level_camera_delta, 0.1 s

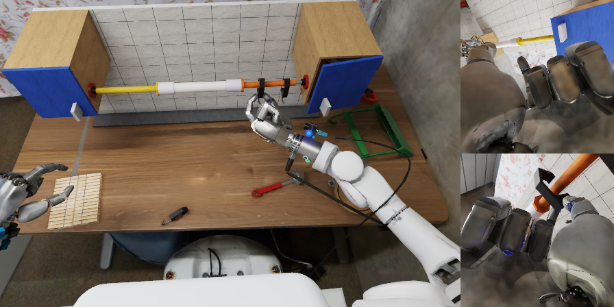R 84 601 555, -16 -31 94, 98 8 19, 10, tips -39 -156 236, -39 -174 237, -19 -147 138, 2 -149 134, 22 -156 126. L -388 616 308, 58 48 66, -19 -71 68, 35, tips -73 145 226, -73 191 227, -35 155 128, -17 158 123, 1 165 116. Camera 903, 0 85 52, 100 0 0

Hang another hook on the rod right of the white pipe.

R500502509500500500490t500501500i500501500r500500500 L500500500500500500502t500500500r500500500
